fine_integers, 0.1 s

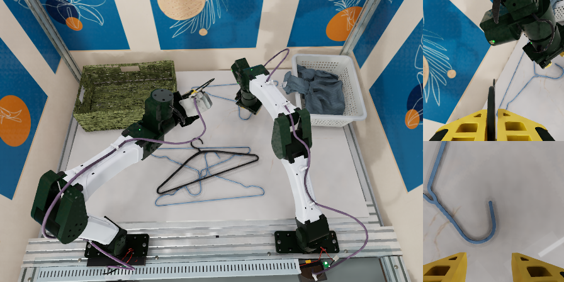R 499 -158 75, 22 -13 -97, -60 -80 -3, 33. L 386 38 290, 78 -56 -28, -58 -48 -66, 4. Camera -167 -5 971, 50 0 -87, -2 -100 -1
49879,-15769,7506,29057,-9834,3879,3264,38586,3842,28984,-18908,15578,-18262,419

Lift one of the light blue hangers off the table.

50920,-16036,6598,29015,-10641,3889,3174,38904,5364,31284,-20292,16098,-19077,0
